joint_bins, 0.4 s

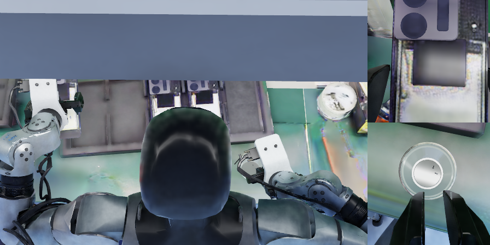R joints 6 -68 1 -59 105 51 -52, 145 -151 102, 45 16 -88, 32 -95 -1, 14. L joints -5 58 37 -27 -100 71 43, 269 285 161, 73 9 -67, 12 -99 1, 77. Camera -97 8 1044, 34 1 -94, 4 -100 0

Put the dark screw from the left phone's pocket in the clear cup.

128 128 128 128 128 128 128 45 102 101 77 141 146 112 152 207
